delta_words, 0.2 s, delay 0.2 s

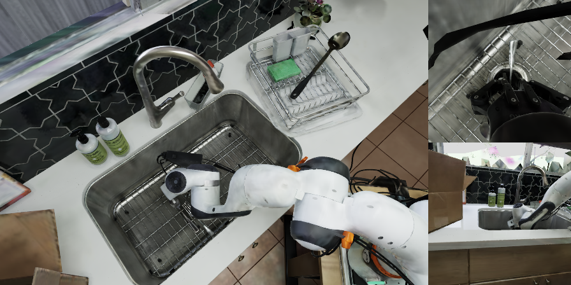R -94 1130 413, 5 92 40, 99 0 -14, 26. Camera 1151, 1 89 46, 100 -1 0

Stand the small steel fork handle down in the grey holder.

R right 3 near 2 tipaway 0 open 1
